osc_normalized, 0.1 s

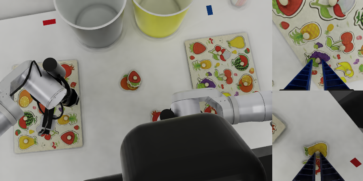R 188 -105 21, -5 -3 -100, -70 72 1, 12. L 355 219 24, 1 -1 -100, 44 90 0, 25. Camera 104 31 1112, 21 -4 -98, -20 -98 0

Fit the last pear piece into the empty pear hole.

[-0.007, -0.004, 0.032, 0.000, 0.000, 0.000, 1.00, 0.002, -0.004, 0.016, 0.000, 0.000, 0.000, 0.52]
